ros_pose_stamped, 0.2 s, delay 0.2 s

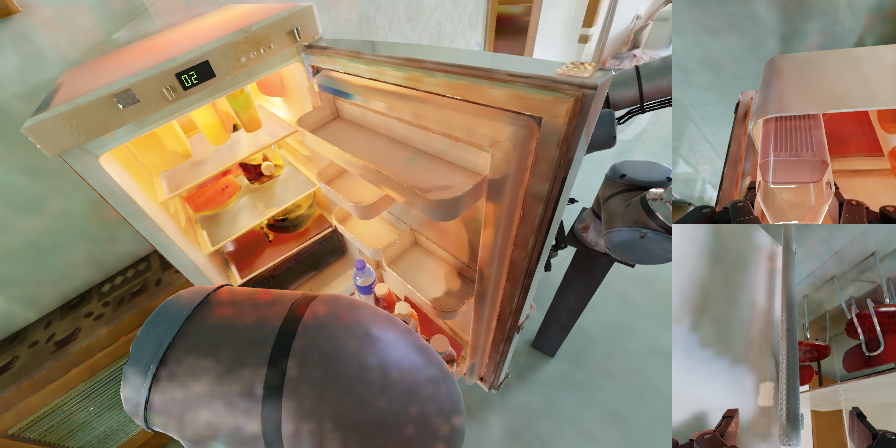R 97 -43 240, -41 76 -50, -88 -47 0, 88. L 166 137 82, -22 -74 -64, 96 -29 0, 55. Camera 12 381 808, 62 -39 -68, -69 -67 -25
right_pose: {position: {x: 0.0966, y: -0.0427, z: 0.2404}, orientation: {x: -0.742, y: 0.446, z: 0.429, w: 0.257}}
right_gripper: {position: 0.0875}
left_pose: {position: {x: 0.1657, y: 0.1372, z: 0.0821}, orientation: {x: 0.725, y: 0.541, z: -0.343, w: 0.253}}
left_gripper: {position: 0.0548}

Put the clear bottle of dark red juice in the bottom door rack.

right_pose: {position: {x: 0.0966, y: -0.0427, z: 0.2403}, orientation: {x: -0.743, y: 0.445, z: 0.429, w: 0.257}}
right_gripper: {position: 0.0874}
left_pose: {position: {x: 0.1656, y: 0.1380, z: 0.0618}, orientation: {x: 0.724, y: 0.542, z: -0.343, w: 0.253}}
left_gripper: {position: 0.0155}
